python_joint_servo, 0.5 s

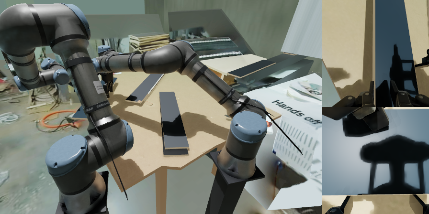R joints -43 -149 -41 -77 92 -31, 684 233 42, 0 5 -100, 97 -22 -1, 88. L joints -61 -122 -99 -44 51 32, 704 349 70, 37 -53 -77, -19 -85 49, 29. Camera -401 111 584, 83 -18 -53, -22 -98 0
right.servo_j([-0.756, -2.605, -0.723, -1.345, 1.600, -0.538])
right.gripper.move(0.088)
left.servo_j([-1.058, -2.125, -1.732, -0.776, 0.881, 0.564])
left.gripper.move(0.029)

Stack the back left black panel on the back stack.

right.servo_j([-0.795, -2.565, -0.788, -1.304, 1.605, -0.549])
right.gripper.move(0.087)
left.servo_j([-1.128, -2.155, -1.691, -0.758, 0.878, 0.509])
left.gripper.move(0.028)
